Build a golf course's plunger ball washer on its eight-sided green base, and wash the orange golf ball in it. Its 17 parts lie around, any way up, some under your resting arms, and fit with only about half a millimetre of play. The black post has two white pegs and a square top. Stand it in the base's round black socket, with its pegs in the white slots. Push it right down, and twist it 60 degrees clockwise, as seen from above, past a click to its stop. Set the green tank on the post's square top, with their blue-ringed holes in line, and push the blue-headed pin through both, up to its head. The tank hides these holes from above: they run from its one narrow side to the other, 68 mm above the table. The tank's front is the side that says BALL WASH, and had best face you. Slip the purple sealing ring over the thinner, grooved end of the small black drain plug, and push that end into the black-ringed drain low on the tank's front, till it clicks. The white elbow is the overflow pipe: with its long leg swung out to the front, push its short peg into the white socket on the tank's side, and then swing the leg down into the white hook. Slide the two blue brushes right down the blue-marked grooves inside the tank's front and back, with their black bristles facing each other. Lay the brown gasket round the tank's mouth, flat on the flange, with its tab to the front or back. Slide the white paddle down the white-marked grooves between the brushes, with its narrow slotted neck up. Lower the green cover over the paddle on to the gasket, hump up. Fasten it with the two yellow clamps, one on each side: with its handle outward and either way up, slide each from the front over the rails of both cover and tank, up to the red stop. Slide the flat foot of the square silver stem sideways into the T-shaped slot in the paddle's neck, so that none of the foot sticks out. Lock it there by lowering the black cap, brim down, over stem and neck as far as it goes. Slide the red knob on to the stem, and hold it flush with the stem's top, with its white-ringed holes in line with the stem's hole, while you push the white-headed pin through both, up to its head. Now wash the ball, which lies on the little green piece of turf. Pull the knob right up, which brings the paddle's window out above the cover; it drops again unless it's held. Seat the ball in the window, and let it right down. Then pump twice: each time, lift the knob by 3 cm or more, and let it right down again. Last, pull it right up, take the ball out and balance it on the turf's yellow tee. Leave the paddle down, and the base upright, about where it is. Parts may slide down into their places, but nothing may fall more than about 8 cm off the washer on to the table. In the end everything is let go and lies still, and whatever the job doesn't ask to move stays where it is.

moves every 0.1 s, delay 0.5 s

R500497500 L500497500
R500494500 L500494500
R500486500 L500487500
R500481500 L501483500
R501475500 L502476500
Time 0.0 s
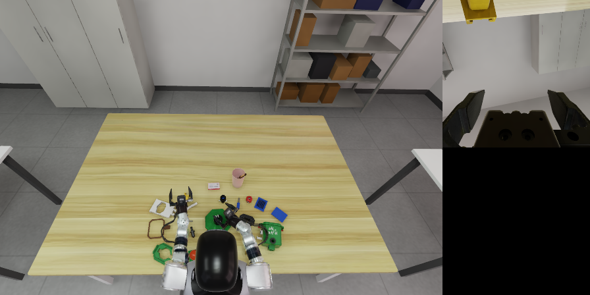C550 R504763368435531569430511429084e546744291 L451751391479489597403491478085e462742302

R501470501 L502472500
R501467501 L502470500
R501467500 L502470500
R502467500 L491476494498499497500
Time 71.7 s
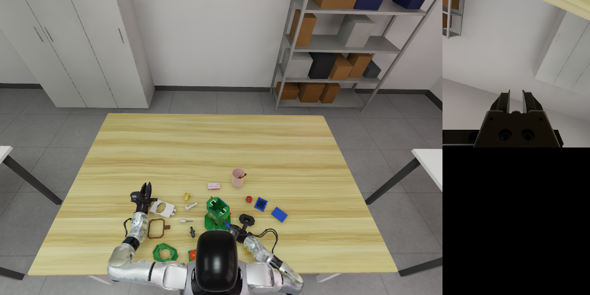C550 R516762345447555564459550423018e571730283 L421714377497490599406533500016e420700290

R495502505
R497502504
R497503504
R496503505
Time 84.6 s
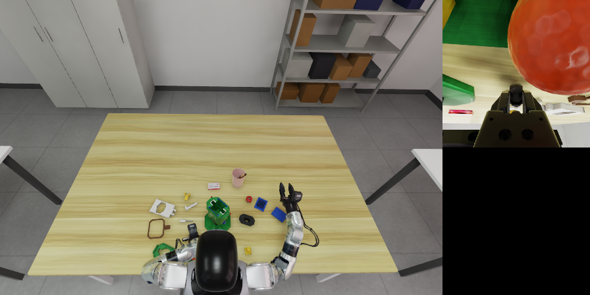C550 R579715379494494600404473492040e566733294 L470776342477575562405498468015e438736294

R456526473490474471500 L501452535527514481490
R456530467489473474500 L505442532530518485490e482476486
R456532463488472476500 L507434530533520488490
R459535458488472479500 L509429525535522492490
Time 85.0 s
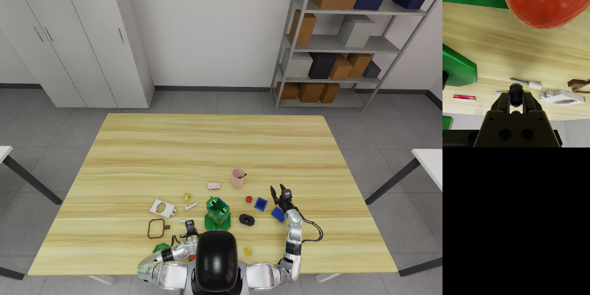C550 R568720378473511596404505472041e571728291 L469768345484572568404506471015e434731295

R462536455488473481500 L510428521536522495490
R466536453488474483500 L509432514537521499490
R468536452487474485500 L508435510537520502490
R472537450486475486500 L504441506538517506490
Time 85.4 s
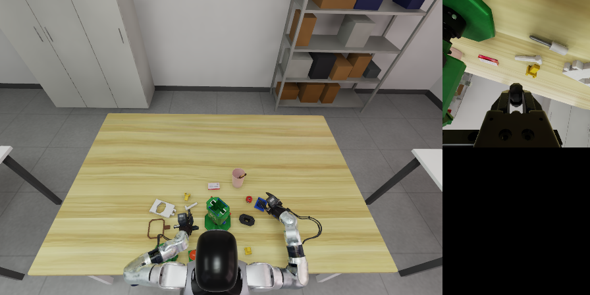C550 R552729368452536580424528441041e576722287 L468753355510550586405530494015e426722290

R476538448486475487500 L502446504538515509490
R480540447485475488500 L499453503540511511490
R482541447485475489500 L496458502540507513490
R486545451485476488500 L494468500540503515490
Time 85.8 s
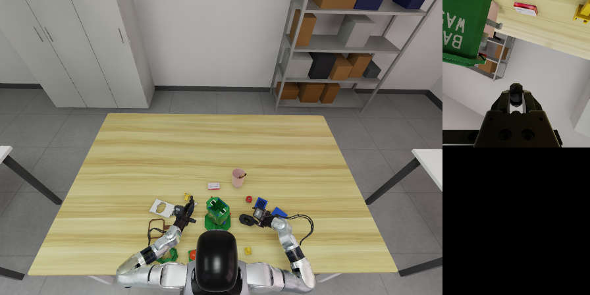C550 R539741352439559554456531416041e578718283 L472731362537511592410530532015e423717288

R489549452486477486500 L494472498539501517490
R494544464489482487500 L495478493538501520490
R498537473491486489500 L496481488536501522490e507508509
R501526484494492492500 L497485484530502522490
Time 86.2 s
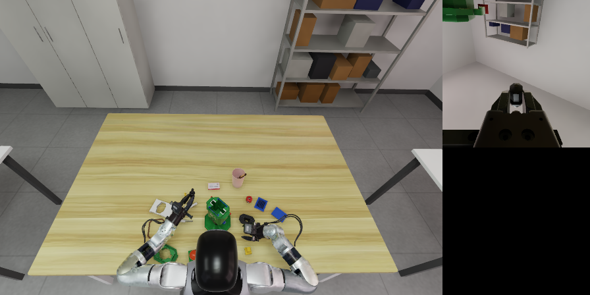C550 R530754334437574522488519403041e579715283 L473714364553476582416502555015e424718289

R501520489496494494500 L497487482525502521490
R501512494498497496500 L497490486518502517490
R501507497 L497491490513501512490
R502503498 L497493495507500506490
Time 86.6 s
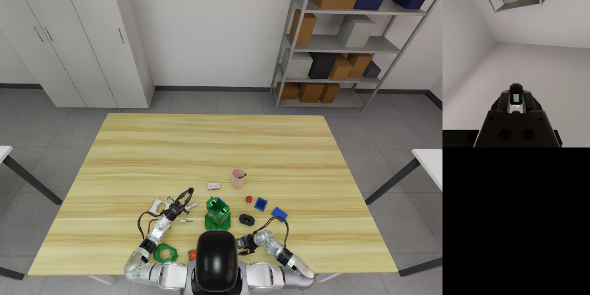C550 R525768320445584496516506402041e578718286 L472706363563455564422462550015e426722293

R501502499 L497493498504500503490
R501502499 L497494500
R501502499 L497495501
L497494501
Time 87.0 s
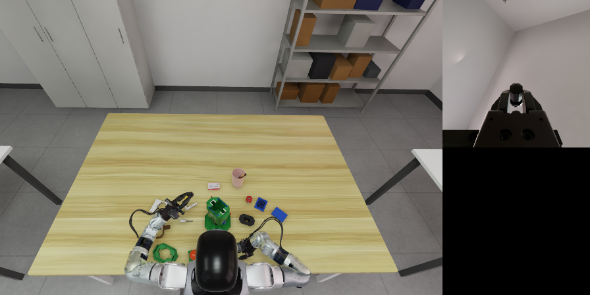C550 R525773317451587489524501403041e576721288 L472704357575456550436433538015e427722293

L497494501
L497494501
L498496501
L499498501
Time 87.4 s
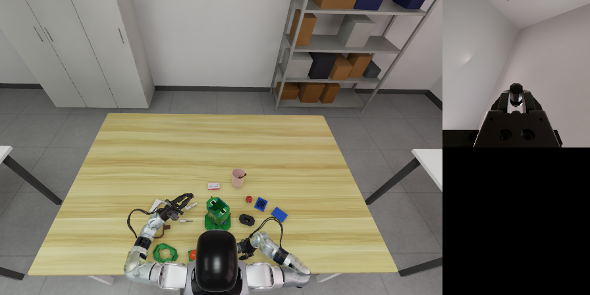C550 R525773317452587489524501403041e576721288 L472704356577458547439429537015e426722293

hold
hold
hold
hold
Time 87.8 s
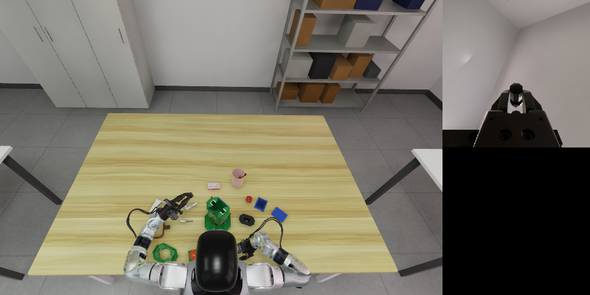C550 R525774316452587488524500403041e576721288 L471702356577457547439429536015e426721294

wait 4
R497505500
R495510499
R496509498
R497509498
R496508499
R495509499
R497507499
